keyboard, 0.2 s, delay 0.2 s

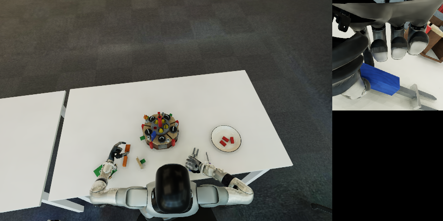R 126 1103 347, 11 95 31, 94 1 -35, 17, tips -11 -82 133, -12 -111 133, 2 -82 86, 16 -84 82, 28 -86 76. L -251 1024 427, 91 8 41, -41 4 91, 51, tips 13 65 139, 10 130 135, 17 82 84, 30 83 78, 44 87 71. Camera 1121, -2 83 56, 100 2 0

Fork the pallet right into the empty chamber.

R> x17 L> z3
